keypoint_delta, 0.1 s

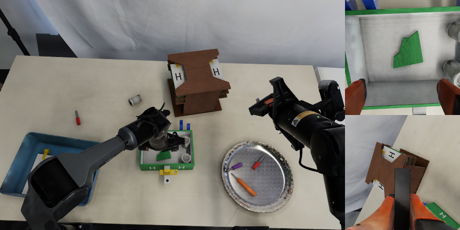R 247 480 278, -4 70 71, 44 65 -62, 14. L -26 767 276, 2 100 6, 100 -2 -2, 72. Camera 878, 2 89 46, 100 -2 0

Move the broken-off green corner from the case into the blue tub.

R500500500506509492494491508 L507509502507499496498501491
